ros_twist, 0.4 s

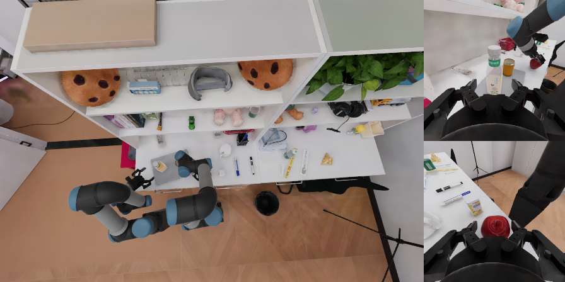R 284 -215 72, -48 -58 -66, -77 64 -1, 85. L 346 191 159, 56 -72 -40, -79 -61 0, 85. Camera 123 -230 1553, 27 -4 -96, -14 -99 0

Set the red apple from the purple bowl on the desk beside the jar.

right_twist: {linear: {x: 0.066, y: 0.077, z: 0.105}, angular: {x: 0.00, y: 0.01, z: 0.00}}
right_gripper: {position: 0.085}
left_twist: {linear: {x: 0.000, y: 0.000, z: 0.000}, angular: {x: 0.00, y: 0.00, z: 0.00}}
left_gripper: {position: 0.085}
